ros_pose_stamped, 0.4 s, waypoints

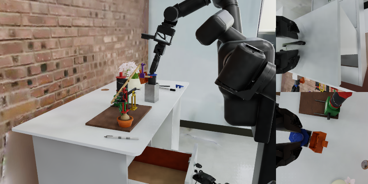R 439 -313 183, 30 3 -95, 10 -99 0, 26. L 109 139 -179, 86 -49 -13, 12 -6 99, 29. Camera 55 958 423, 34 -90 -27, -94 -35 0
right_pose: {position: {x: 0.4386, y: -0.3133, z: 0.1829}, orientation: {x: -0.987, y: -0.050, z: -0.154, w: 0.007}}
right_gripper: {position: 0.0256}
left_pose: {position: {x: 0.1094, y: 0.1394, z: -0.1789}, orientation: {x: 0.649, y: 0.379, z: 0.328, w: 0.572}}
left_gripper: {position: 0.0291}

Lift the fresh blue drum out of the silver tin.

right_pose: {position: {x: 0.4397, y: -0.3121, z: 0.2469}, orientation: {x: -0.986, y: -0.049, z: -0.157, w: 0.008}}
right_gripper: {position: 0.0000}
left_pose: {position: {x: 0.1071, y: 0.1412, z: -0.1811}, orientation: {x: 0.651, y: 0.380, z: 0.327, w: 0.570}}
left_gripper: {position: 0.0300}
